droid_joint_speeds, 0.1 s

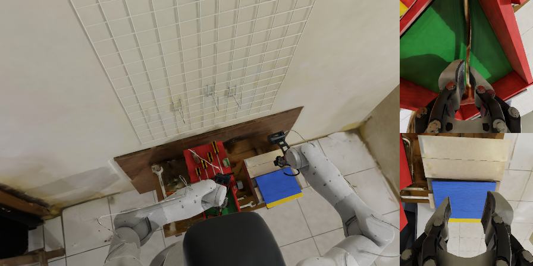R joints -33 -32 17 -89 -18 11 66, 478 -305 225, 25 9 -96, 34 -94 0, 46. L joints 55 -82 -16 -78 27 38 -63, 304 -48 119, -2 -23 -97, -33 -92 22, 4. Camera 54 43 1481, 41 1 -91, 0 -100 -1

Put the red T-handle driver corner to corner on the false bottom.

[0.00, 0.00, 0.00, 0.00, 0.00, 0.00, 0.00, 0.64, 0.06, 0.03, 0.02, -0.02, 0.06, -0.06, 0.12, 1.00]
